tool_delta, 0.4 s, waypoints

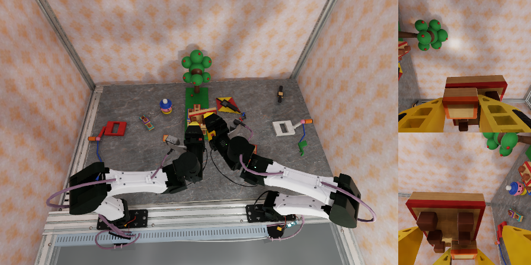R 35 648 435, -49 2 87, 13 99 5, 85. L -12 655 421, 2 -5 100, -8 -100 -5, 31. Camera 956, 0 85 52, 100 0 0

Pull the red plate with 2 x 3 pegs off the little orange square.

R505490503501502504500 L495498497500497501469
